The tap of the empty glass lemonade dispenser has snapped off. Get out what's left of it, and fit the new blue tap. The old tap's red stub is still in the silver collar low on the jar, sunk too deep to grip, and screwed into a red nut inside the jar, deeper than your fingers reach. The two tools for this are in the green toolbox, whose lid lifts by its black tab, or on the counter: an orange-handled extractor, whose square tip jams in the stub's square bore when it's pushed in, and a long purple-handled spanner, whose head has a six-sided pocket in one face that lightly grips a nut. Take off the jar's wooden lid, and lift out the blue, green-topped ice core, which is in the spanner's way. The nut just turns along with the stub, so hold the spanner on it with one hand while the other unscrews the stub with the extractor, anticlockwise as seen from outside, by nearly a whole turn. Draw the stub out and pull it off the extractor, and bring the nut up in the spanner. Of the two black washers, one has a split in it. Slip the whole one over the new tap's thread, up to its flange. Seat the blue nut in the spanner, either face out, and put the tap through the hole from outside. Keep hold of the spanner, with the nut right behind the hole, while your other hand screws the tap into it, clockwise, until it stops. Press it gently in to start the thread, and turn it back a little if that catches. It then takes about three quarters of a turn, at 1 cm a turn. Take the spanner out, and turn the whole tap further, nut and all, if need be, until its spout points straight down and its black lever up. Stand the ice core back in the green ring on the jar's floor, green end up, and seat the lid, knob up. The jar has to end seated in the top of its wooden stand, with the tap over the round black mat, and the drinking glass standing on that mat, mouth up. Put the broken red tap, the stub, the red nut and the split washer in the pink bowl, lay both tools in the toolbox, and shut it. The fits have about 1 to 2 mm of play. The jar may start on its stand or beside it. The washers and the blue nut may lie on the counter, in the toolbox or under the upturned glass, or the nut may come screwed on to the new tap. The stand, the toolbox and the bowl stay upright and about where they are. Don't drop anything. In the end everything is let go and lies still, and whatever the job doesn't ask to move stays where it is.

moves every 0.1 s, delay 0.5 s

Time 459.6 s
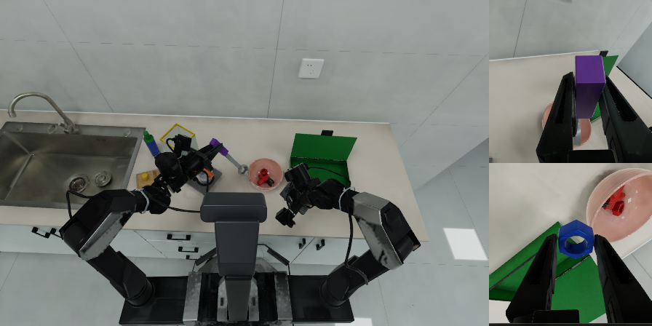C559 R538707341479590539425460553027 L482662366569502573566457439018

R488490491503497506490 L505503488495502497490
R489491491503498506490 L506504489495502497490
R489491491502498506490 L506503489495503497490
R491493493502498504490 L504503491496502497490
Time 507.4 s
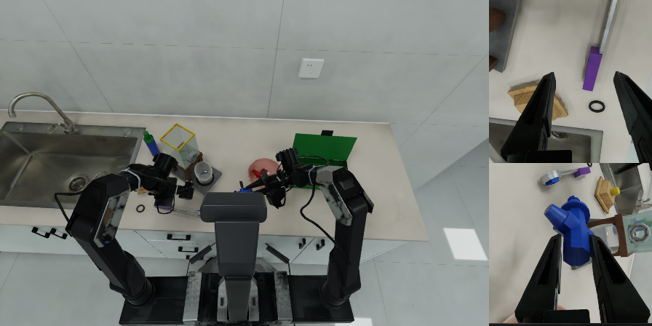C559 R503708347410541486458423548020 L433717345504598518488518402049

L476508499497500500500
L470510499496501501500
L464512500495500501500
L476509500496500500500
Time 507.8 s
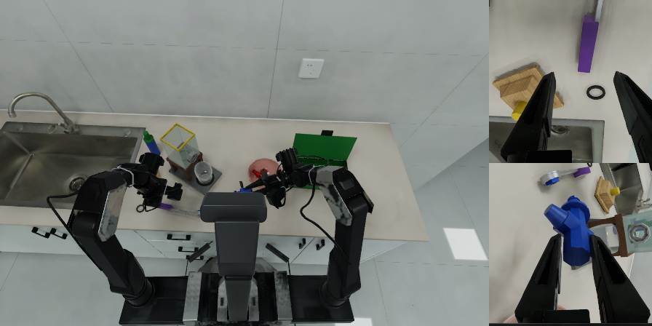C559 R503708347410541486458423548020 L420722346500599512484512402049

L480506500
L482505500498501500500
L481506500
L485505500497500500500
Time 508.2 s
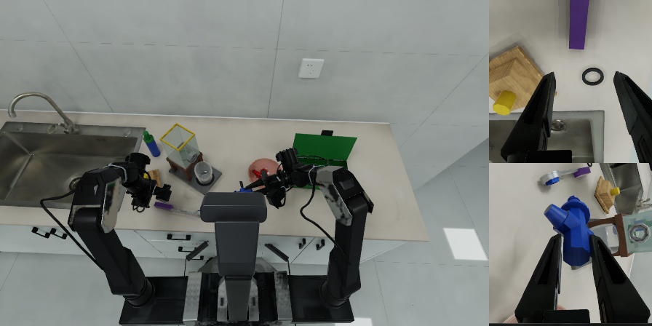C559 R503708347410541486458423548020 L411725345500600508481507402049

L488504500
L490503500
L491503500
L492503500499500499500
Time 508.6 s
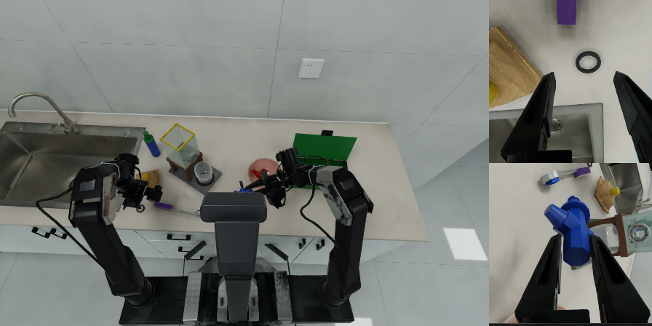C559 R503708347410541486458423548020 L403727345499600504480504402049

L492503500
L492503500
L495502500
L498501500
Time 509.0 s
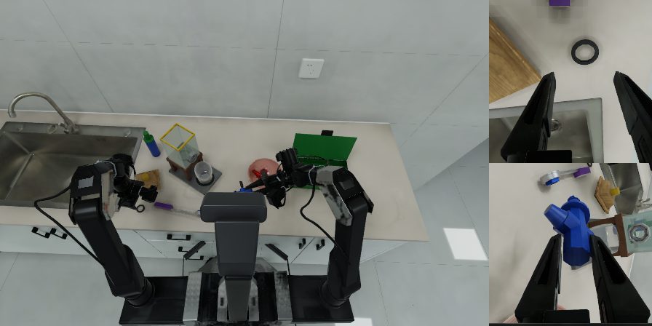C559 R503708347410541486458423548020 L398729345499600502480502402049

hold
hold
hold
L500509499499501500500
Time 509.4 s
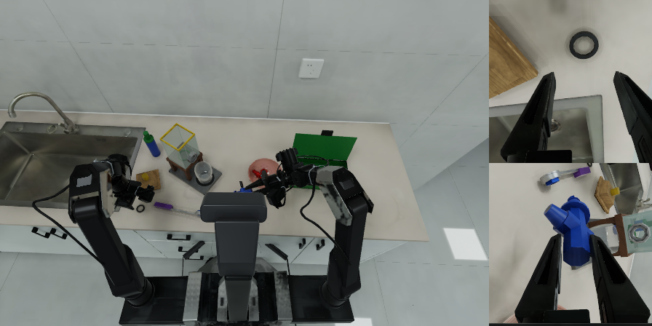C559 R503708347410541486458423548020 L396730345500600501480501402049

L500518498
L500522498
L501520497
L501516498
L501511498
L501509498
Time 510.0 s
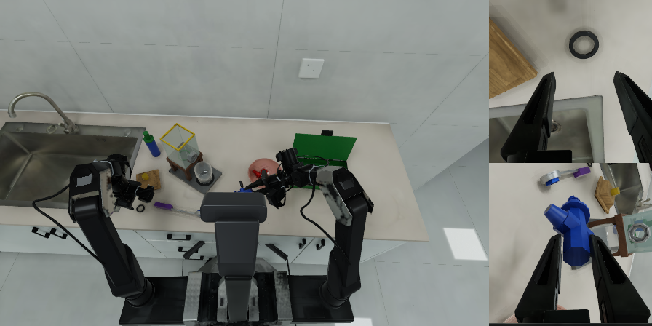C559 R503708347410541486458423548020 L395732346500600501479501402049

L500508499
L500509499
L501509499
L501509499
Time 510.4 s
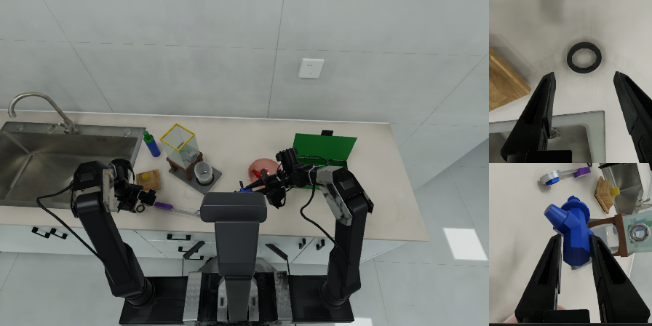C559 R503708347410541486458423548020 L395738345500600500479500402049

L500507499
L500504499
hold
hold
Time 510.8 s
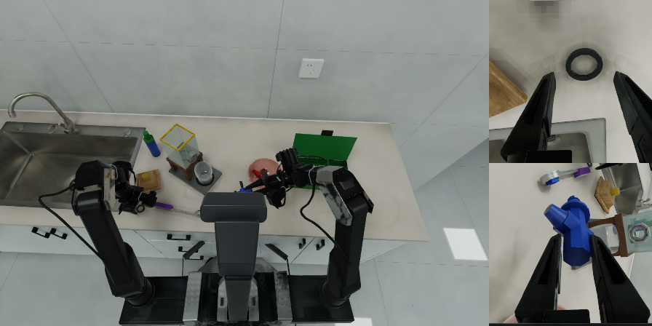C559 R503708347410541486458423548020 L395741345500600501479501402049

hold
L501504500
L501506500
L501508499
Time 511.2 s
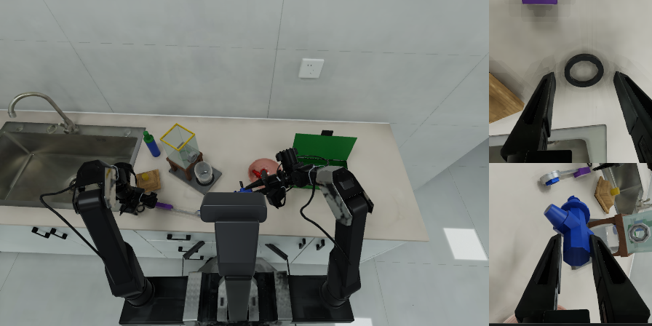C559 R503708347410541486458423548020 L395743345500600500479500402049

L501508499
L501508500
L500500500
hold
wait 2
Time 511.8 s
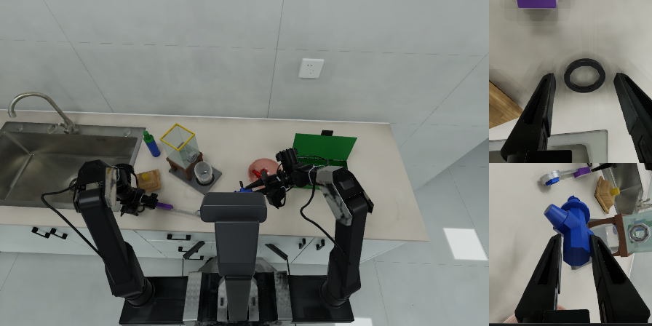C559 R503708347410541486458423548020 L395745345500600501479501402049

L501500499
L501500500
L501500500500500500460
L501500500500500500460
L500499500500500500463
L500499500500500500469
L500499499500500500469
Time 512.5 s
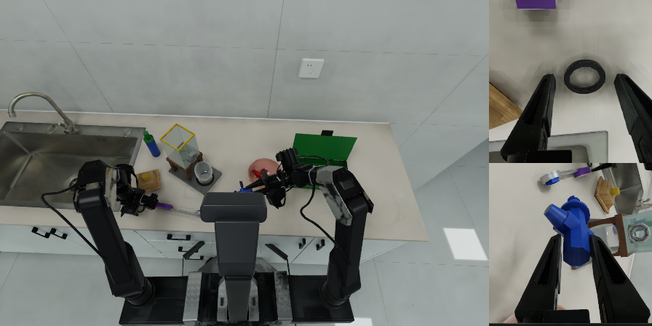C559 R503708347410541486458423548020 L395745345500600501479501402049

L500499499500500500469
L499490500
L499482501
L499468502
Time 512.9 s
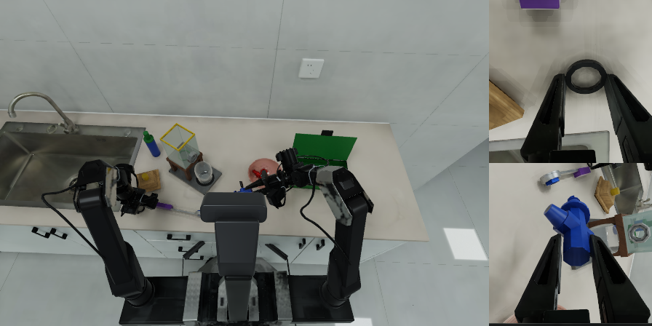C559 R503708347410541486458423548020 L395745345500600501479501402032

L499459503
L499471504
L498488504
L499498501
hold
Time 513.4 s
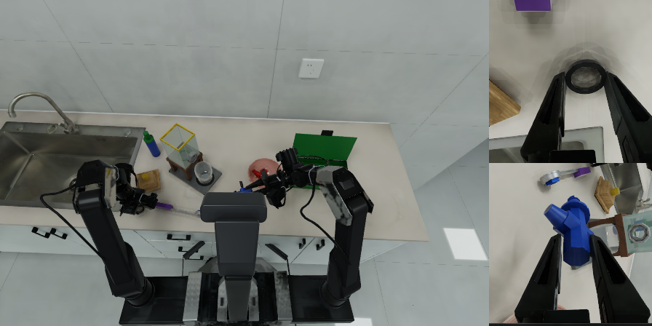C559 R503708347410541486458423548020 L395741344501600498479499402032

hold
hold
hold
hold
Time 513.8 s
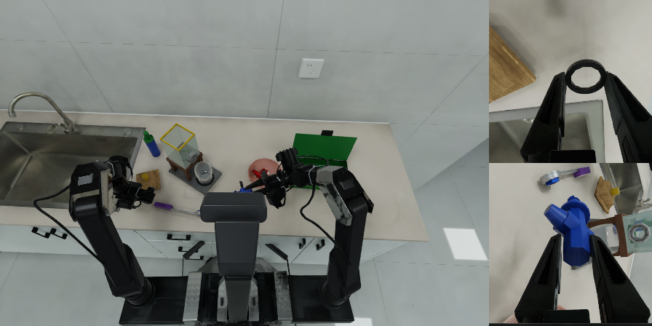C559 R503708347410541486458423548020 L396732345500600501479501402032

hold
R498492499502500502490 L503497500501496499490
R496483499505500505490 L507494500503493498490
R493471498509501508490 L511489500505489496490
R490463496512500511490 L513485500506486495490
R493472495509500508490 L509488500504490496490
R493472495509500509490 L509488500504491496490
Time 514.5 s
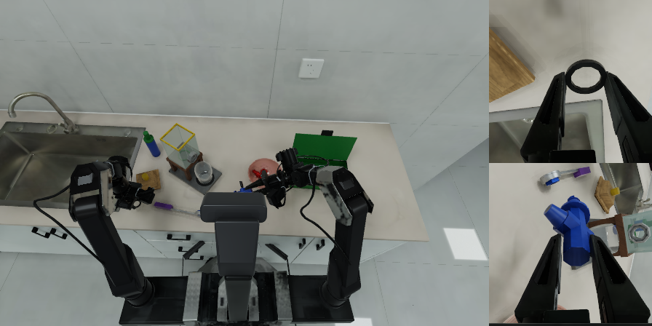C559 R503707347410540486458423547020 L396732345500600501480501402032

R492468496510500510490 L512487500505487494490
R492471495509499509490 L511488499504489495490
R492469495509498510490 L511487499504490495490
R491467495510498511490 L513485500504487493490
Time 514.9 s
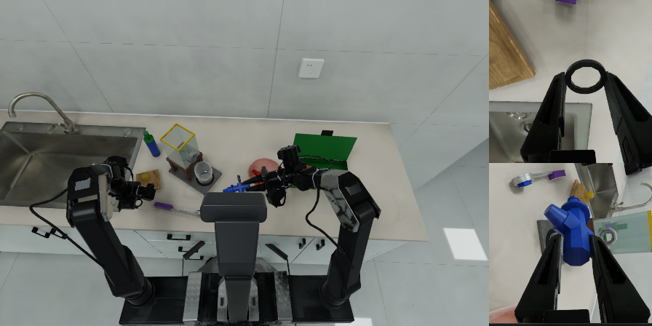C559 R500696347405531493468413537020 L399727345505600507496508400032

R493472496509499509490 L511487500504490494490
R493470496509499510490 L511487500503490494490
R492466496510498512490 L513486500502488492490
R493471495509498510490 L511487500503490494490
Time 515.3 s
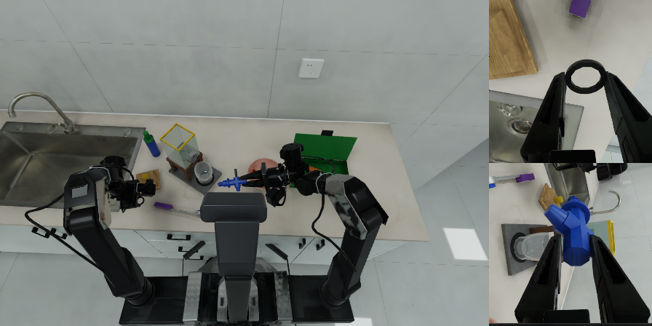C559 R497686347402522496478406527020 L402724345510599513512512401032

R493470496509498510490 L512486500503490493490
R491466496510498512490 L514484500503487491490
R492473496508498510490 L511488500502491493490
R492473496508497510490 L511487500502492493490
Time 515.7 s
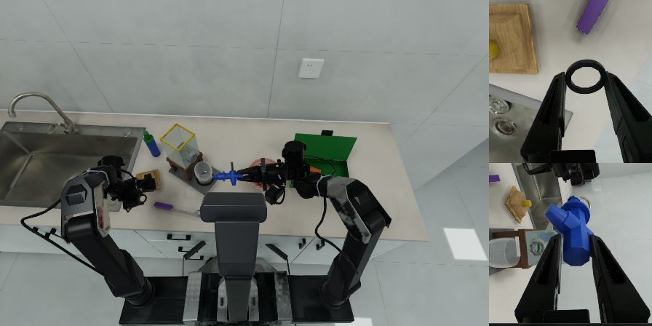C559 R494673346400507496493401513020 L407718345518596520532513406032

R491468497509496511490 L514484500501488490490
R492473498508497510490 L511486500501491492490
R495487498504499505490 L512485500501491491490
R498498499 L515483500501487488490
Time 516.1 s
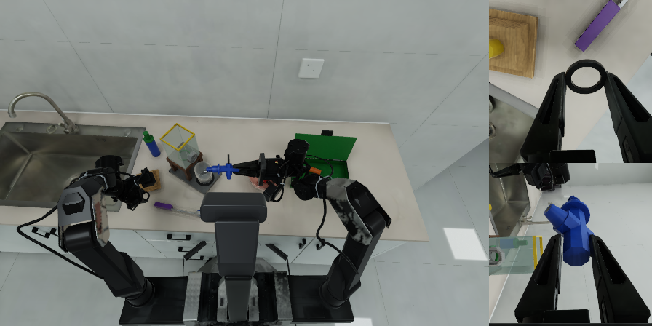C559 R491661345400494494506400501020 L411712345524593527546513412032

L517479500501487487490
L518478500500487486490
L518479500498487485490
L517478500498488485490
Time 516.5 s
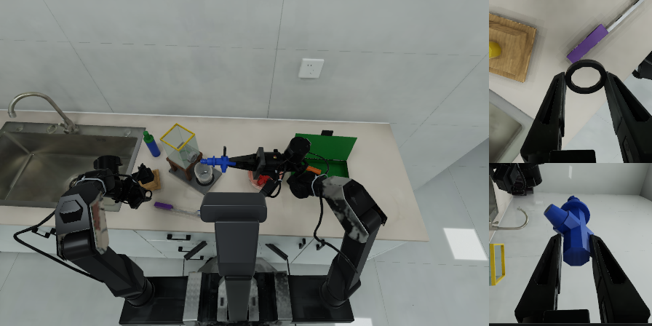C559 R489652344402484490517402493020 L415708344531590530559507419032

L517478499498489485490
L518478499497489485490
L518478499496490485490
L518478500496491484490
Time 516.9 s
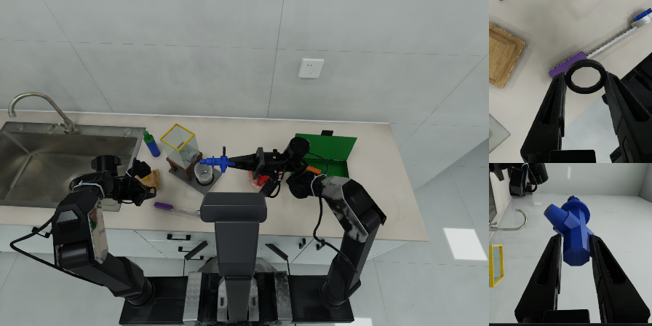C559 R489652344402483490517402493020 L421701344541584536574493433032

L518478500495491484490
L518478500495492484490
L518477500494493484490
L518477499493493484490
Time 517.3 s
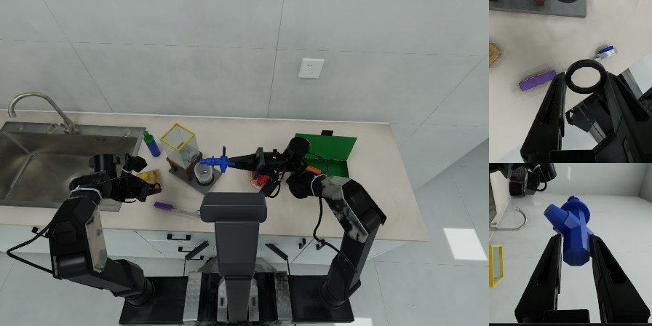C559 R489652344402483490518402492020 L429692344553575540580470449032

L518477499492494484490
L518477499492495484490
L518478500491496484490
L518478499491496484490
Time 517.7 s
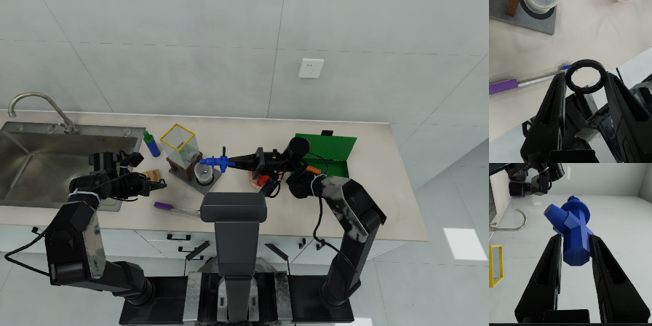C559 R489652344402483490518402492020 L435684344564565541577447464032

L518477499491497484490
L518476499490498485490
L518477500489499485490
L519478500488499485490
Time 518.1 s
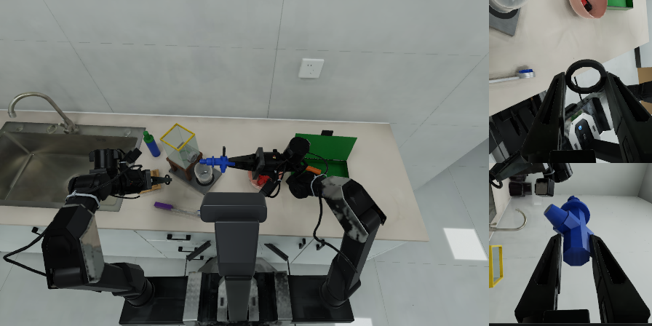C559 R489652344402483490518402492020 L441677343573556539566429478032

L519478499488500486490
L519478499488501486490
L518478499487502487490
L518479499486503487490
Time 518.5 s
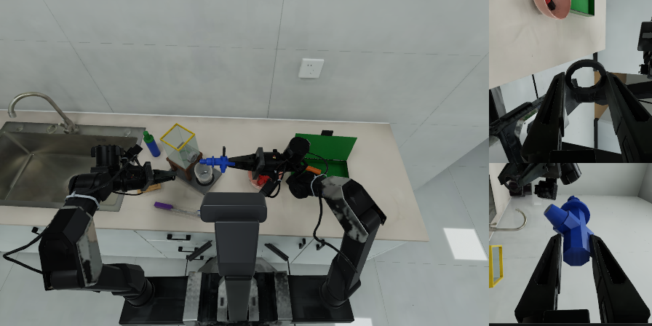C559 R489652344402483490518402492020 L448668343582545535550413495032

L517479500487503489490
L515482500489503491490
L512485500491503492490
L508492500496502496490
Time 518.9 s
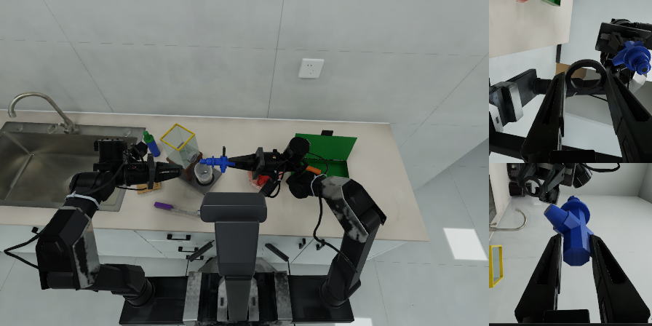C559 R489652344402483490518402492020 L455660342590534528531406513032

L506494500496502497490
L507493499495502496490
L507493500495502496490
L506493499496502497490
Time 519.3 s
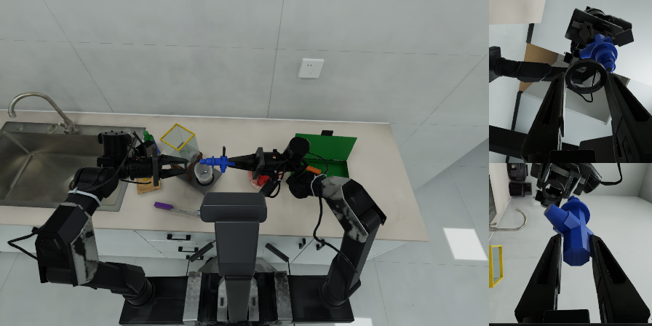C559 R489652344402483490518402492020 L460653342595525520518406530032

L506494500495502497490
L506493500495502497490
L505494500496502497490
L504497500
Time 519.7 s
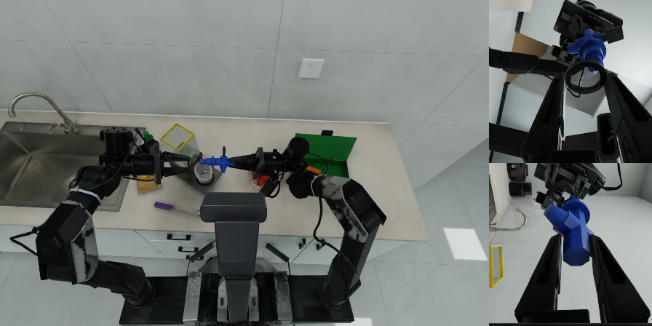C559 R489652344402483490518402492020 L463650342596522517514408536032

L502499500
hold
hold
hold
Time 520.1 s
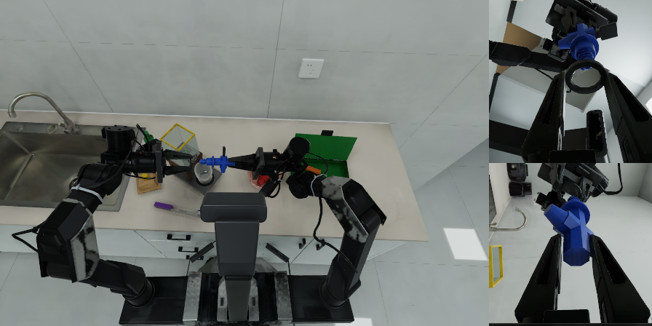C559 R489652344402483490518402492020 L464647341597519513511410543032

L504501499
L507502500
L508502500500501500490
L508502499
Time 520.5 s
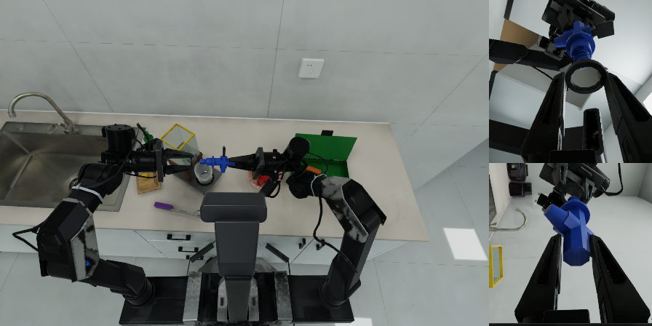C559 R489652344402483490518402492020 L465647341597518513511410543032

L508502500500502500490
L506502500
L503501500
hold
hold
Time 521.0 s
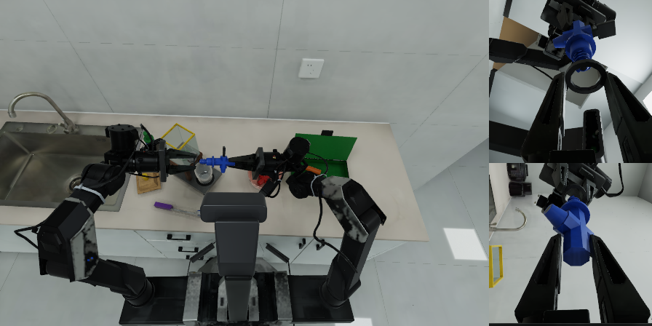C559 R489652344402483490518402492020 L467647341598518512511410543032

hold
L500498501
L500497500
L501499500
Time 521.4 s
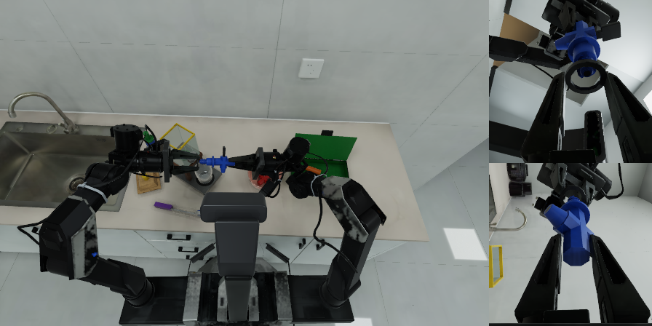C559 R489652344402483490518402492020 L469648341598518510512411543032

L503501500
L504502500
L505501500
L506502501
L507502501
L505502500
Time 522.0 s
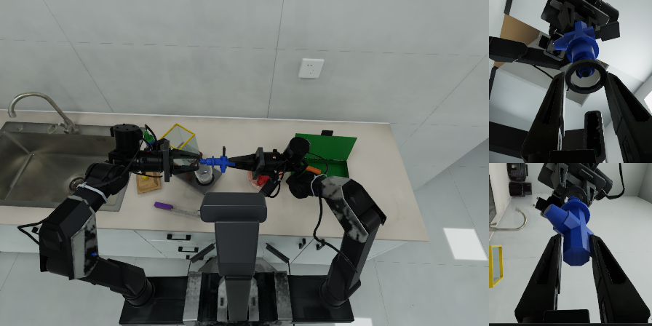C559 R489652344402483490518402492020 L469647341598518511512410542032

L505502500
L506502501
L505501501
L502501501
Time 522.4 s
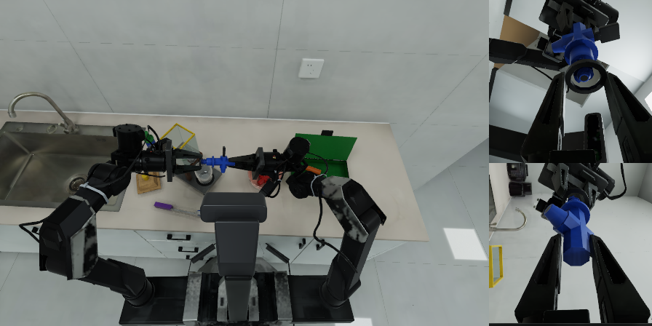C559 R489652344402483490518402492020 L471647342598517511511410542032

hold
hold
hold
hold
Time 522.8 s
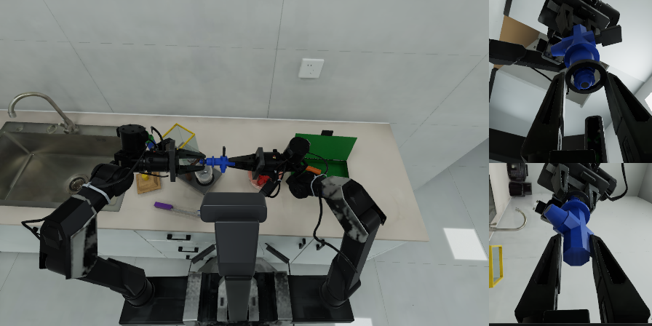C559 R489652344402483490518402492020 L473648342598517511511410542032

L499500501501500500490
L500500500
L502501500
L504501500500500500490
L506501500
L507501500
L508502501
L505501500
L505501500
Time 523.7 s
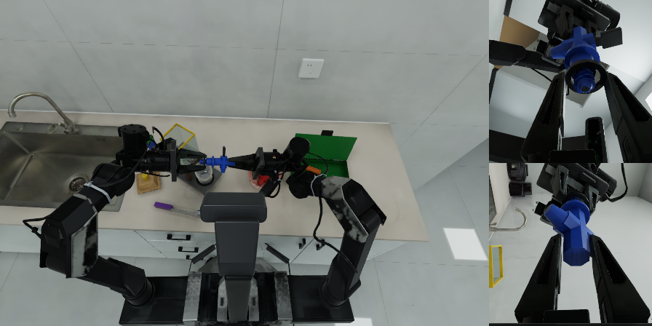C559 R489652344402483490518402492020 L474648342598517511511410542032

L506501501
L505501500
L506501500
L507501501
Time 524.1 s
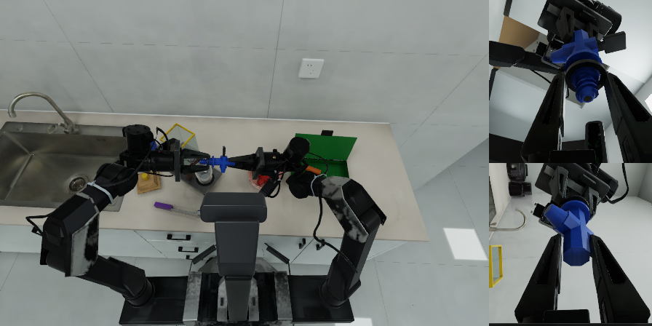C559 R489652344402483490518402492020 L476649342598518511512410542032

L505500500
L500500500
L500500500
hold
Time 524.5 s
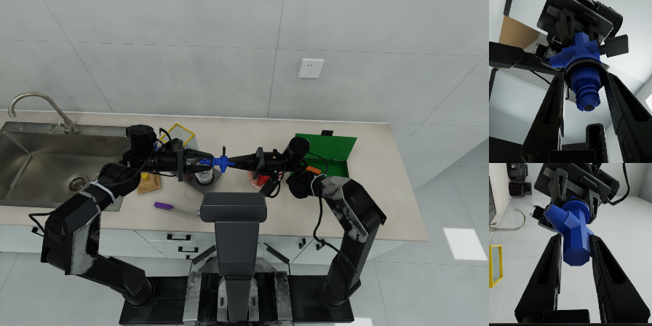C559 R489652344402483490518402492020 L478649342598518511512410542032

hold
hold
L500501501500499500515
L500501501500499500515
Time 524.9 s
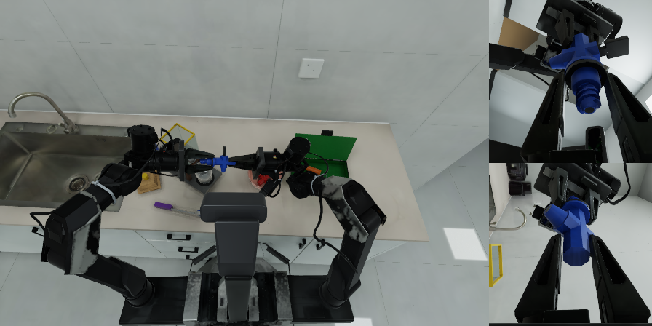C559 R489652344402483490518402492020 L479649343598518511511410542032

L500500500500500500513
hold
R501500502
R501500502
hold
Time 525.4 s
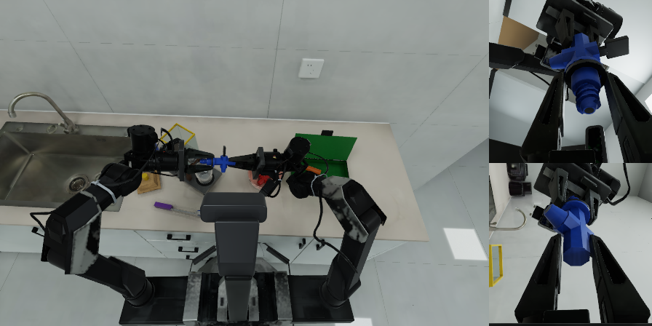C559 R488652344402483489518402493020 L479649343598517511511410542043

L492497498
L485495498501500500500
L473494498
L464491497
R499506503502503500490 L473494500499495502494
R497513506504505500490 L486497504496492504494
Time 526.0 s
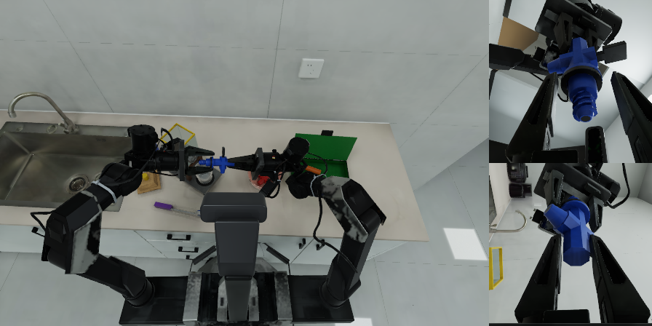C559 R488652344402483489518402493020 L479649343598517511511410542045

R493524509507509499490 L491501504493491507500
R490533512509512499490 L489503505491489510500
R489537512510512498490 L486507505490489511500
R488538511511512497490 L483511504490489511500
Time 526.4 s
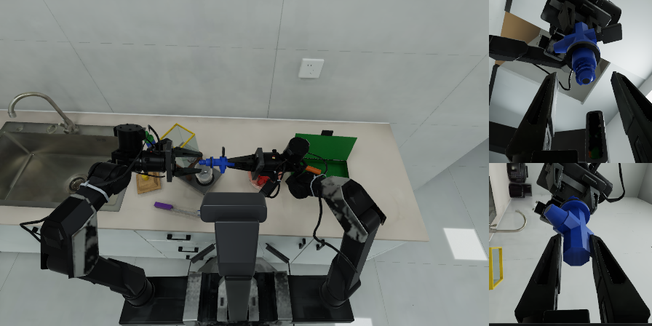C559 R488652344402483490518402491020 L468648342598519512512411543044

R488538512511512496490 L479522503489489512500
R488537511511512496490 L477528501489489513500
R492524506506507497490 L485519501493493508500
R492521503504504497490 L486520500494495506500
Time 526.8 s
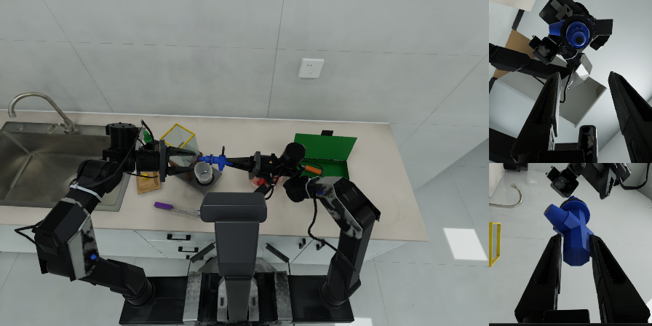C559 R486660349401483502516404477020 L465649343593530520515417553040

R493520505507506496490 L483528500493495507500
R492522507507508496490 L479534500491493509500
R492526506506507495490 L480535501491494509500
R491525506507507495490 L480535501491495508500
